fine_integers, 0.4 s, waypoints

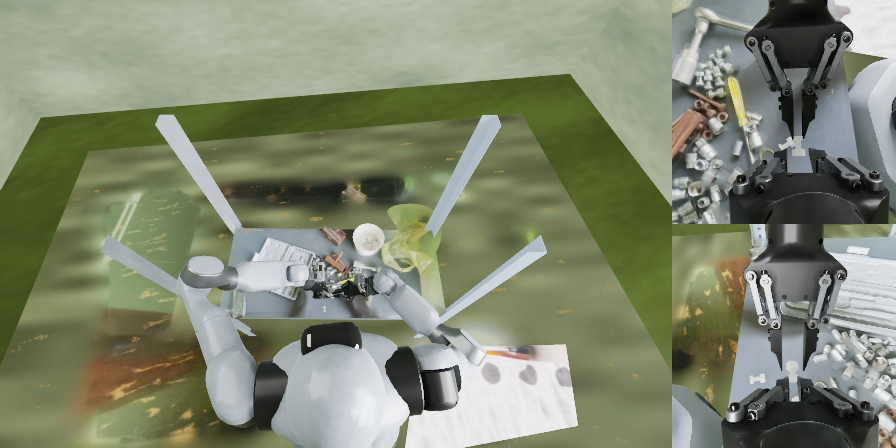R 368 -3 77, 10 72 -68, 99 -14 0, 10. L 372 19 80, -5 -36 -93, -99 14 1, 25. Camera -5 -11 1400, 49 -3 -87, -9 -100 -2
36788,-347,7730,-18728,-16314,-8130,1031,37159,1938,7977,18680,-21382,3443,2505

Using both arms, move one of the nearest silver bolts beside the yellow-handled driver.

36962,-2312,7588,-19411,-15729,-8416,0,37126,2617,7987,17123,-22627,3161,3044
